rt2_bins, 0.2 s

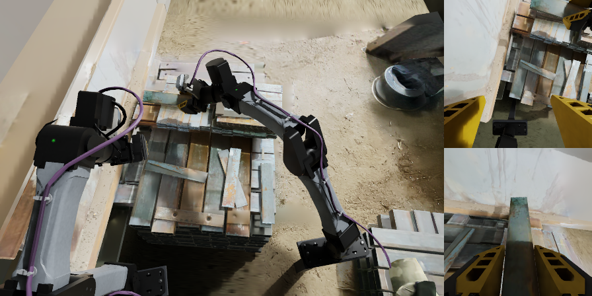R 523 88 175, 34 84 -43, 94 -26 23, 41. L 278 254 294, 45 1 -89, 1 -100 -1, 93. Camera -96 56 889, 50 -8 -86, -17 -99 0

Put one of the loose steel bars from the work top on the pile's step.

0 130 121 116 126 130 128 255 128 128 128 128 128 128 0
